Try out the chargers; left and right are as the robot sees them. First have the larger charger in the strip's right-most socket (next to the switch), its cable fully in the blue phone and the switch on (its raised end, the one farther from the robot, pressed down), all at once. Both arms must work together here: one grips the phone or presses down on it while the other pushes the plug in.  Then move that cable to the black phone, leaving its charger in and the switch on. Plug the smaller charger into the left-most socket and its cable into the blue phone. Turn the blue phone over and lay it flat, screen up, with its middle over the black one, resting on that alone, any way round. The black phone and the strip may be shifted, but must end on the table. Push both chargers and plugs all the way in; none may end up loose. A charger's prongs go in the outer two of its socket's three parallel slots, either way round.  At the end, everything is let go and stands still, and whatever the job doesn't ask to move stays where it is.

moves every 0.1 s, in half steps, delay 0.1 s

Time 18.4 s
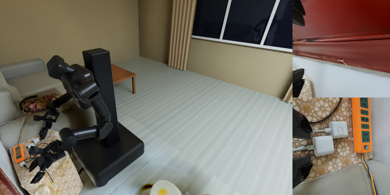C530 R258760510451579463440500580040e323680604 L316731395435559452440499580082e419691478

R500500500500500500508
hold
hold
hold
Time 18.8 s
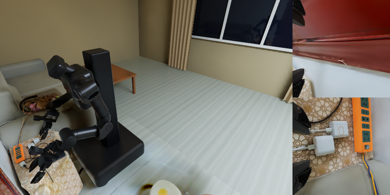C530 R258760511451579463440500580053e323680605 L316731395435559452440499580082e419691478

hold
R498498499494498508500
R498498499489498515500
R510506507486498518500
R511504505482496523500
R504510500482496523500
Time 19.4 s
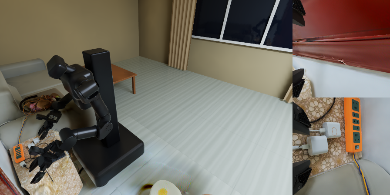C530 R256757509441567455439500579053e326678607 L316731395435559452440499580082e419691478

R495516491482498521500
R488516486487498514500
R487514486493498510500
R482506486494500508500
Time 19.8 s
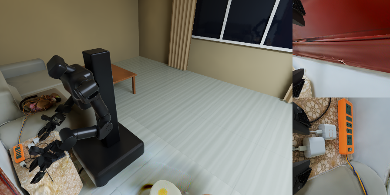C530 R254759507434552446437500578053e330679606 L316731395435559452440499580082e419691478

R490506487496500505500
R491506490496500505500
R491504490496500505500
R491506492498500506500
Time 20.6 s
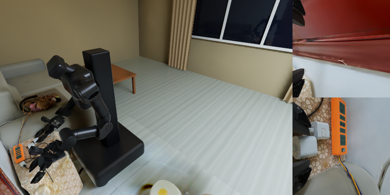C530 R249760503431544443437500577053e329682601 L316731395435559452440499580082e419691478

Re491500501
Re491500501
hold
hold
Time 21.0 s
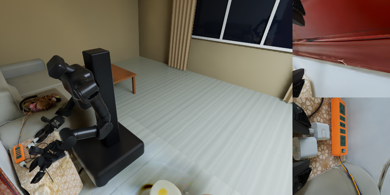C530 R250760503431544443436500577053e328682601 L316731395435559452440499580082e419691478

hold
R500500500499500502460
R500500500499500502460
R500502500500500500460
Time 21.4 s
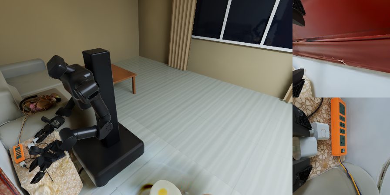C530 R250760503431544443436500577046e328682601 L316731395435559452440499580082e419691478

R500502500500500500460
R500502500500500500460
hold
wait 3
R502476496507498494490
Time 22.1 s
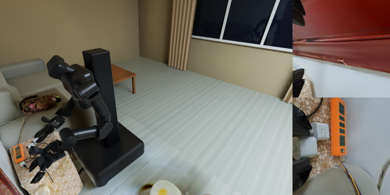C530 R249760503430543443437500577046e327682602 L316731395435559452440499580082e419691478

R503452493513494486490
R498430484516486483490
R492422477520480484490
R486436472520478489490
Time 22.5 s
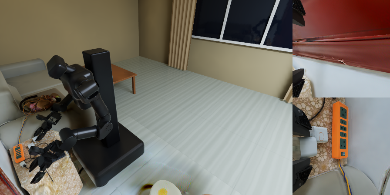C530 R251754502441559445432499573046e321678607 L316731395435559452440499580082e419691478

R481454468517476490490
R479468472519474491490
R477470473519474491490
R479472472519474491490
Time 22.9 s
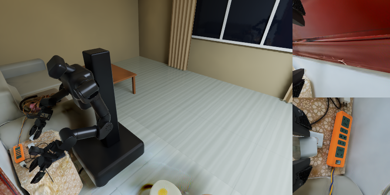C530 R250748498456572446421497561046e307676607 L316731395435559452440499580082e419691478

R478472471519474491490
R479476474519474491490
R479478474519474491490
R480480474522474490490
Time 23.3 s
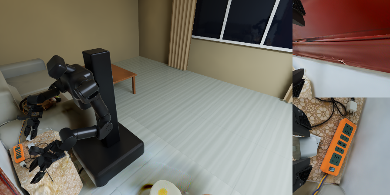C530 R247745494475584452409497541046e288674596 L316731395435559452440499580082e419691478

R480480474523474492490
R478482475522474494490
R481488479523474497490
R480490481525474502490
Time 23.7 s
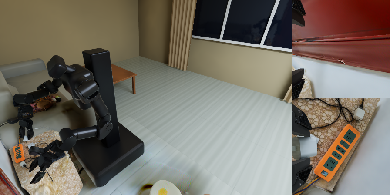C530 R245742490490593464403498523046e272668581 L316731395435559452440499580082e419691478

R484492482524474504490e437442428
R484494482525474506490e445438429
R479498489527474509490
R484498487525472506490
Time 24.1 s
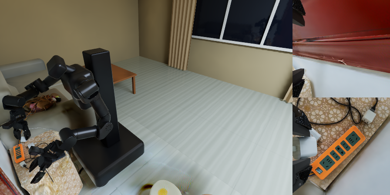C530 R241742487493598481400493504046e261657566 L316731395435559452440499580082e419691478

R487498486525472506490
R482496486525474508490
R485498485525472506490
R482498486525472508490
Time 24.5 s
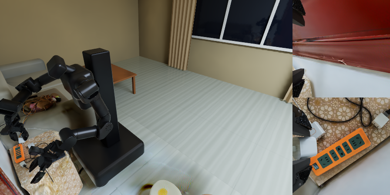C530 R239742485492600498402491483046e257648551 L316731395435559452440499580082e419691478

R479498487527474509490
R483498489527474507490e509450417
R481498488525472508490e516454422
R473496491524472510490
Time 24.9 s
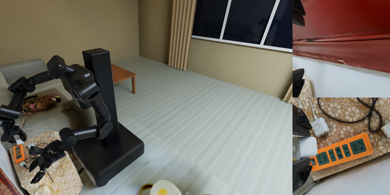C530 R238742482488598513407493465046e257640536 L316731395435559452440499580082e419691478

R477498492527474509490
R481508488525476506490
R480514485521478507490
R482512492515484506490
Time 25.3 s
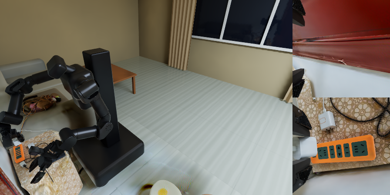C530 R233743479478593528417497445046e264636521 L316731395435559452440499580082e419691478

R487512495509490504490
R493514497506494501490
R499516497504494500490
R498516495504494500490
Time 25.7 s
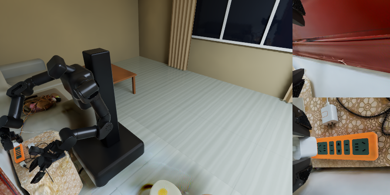C530 R230745478474591533420499439046e269638516 L316731395435559452440499580082e419691478

R500518496506496501490e518528494
R500516496506496502490e517530496
R509516499
R508506497
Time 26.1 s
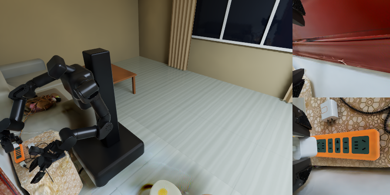C530 R229748478471589535422500437046e272642514 L316731395435559452440499580082e419691478

R505502498
R505502498
R505502498
R505502498
R505502498
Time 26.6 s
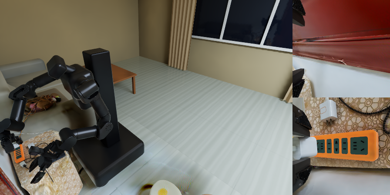C530 R229748478471589535422500437046e272643514 L316731395435559452440499580082e419691478

hold
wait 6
R500502500
R500506500497502501490
R500510500497504501490
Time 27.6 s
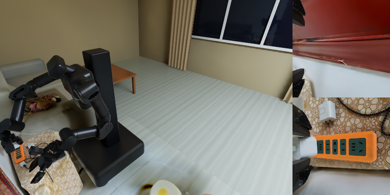C530 R230749477471589535423500437046e273643514 L316731395435559452440499580082e419691478

R499512502499506502490
R497512501
R500512500
R498512504
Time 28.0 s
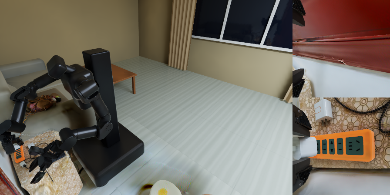C530 R230751477472589535421499439046e274645513 L316731395435559452440499580082e419691478

R500514504e502522510
R502512505e502522510
R505516509
R501514507
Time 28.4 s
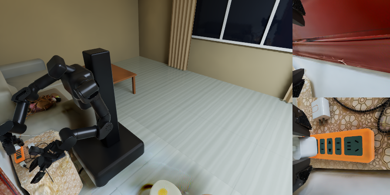C530 R230753477471589534421498438046e275648514 L316731395435559452440499580082e419691478

R503516508
R507518509
R507518509
R503518508
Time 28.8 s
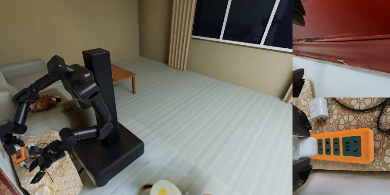C530 R231755477471589534421498439045e276650514 L316731395435559452440499580082e419691478

R500500500
R500500500500500500490
hold
hold
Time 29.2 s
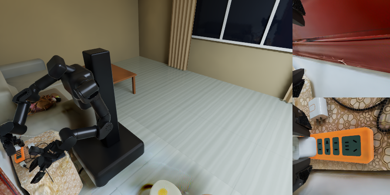C530 R231755477471589535421498439045e277650514 L316731395435559452440499580082e420691478

hold
R499502502500500500514 L500500515500504500460
R499502502500500500509 L500502530500508500460
R499502502500500500506 L500506552500512500460
L499506563500516500460e553484492
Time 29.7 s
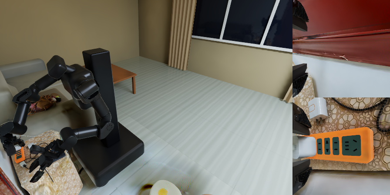C530 R231755477471589534421498439052e277650514 L315731399433559454443499582057e422691478

R510476491 L500508567500518500460e558482486
R523452482 L501508564500516500463
R530438476490508498500 L500508567500516500475
R532440481480516496500e451470540 L500506567500516500490
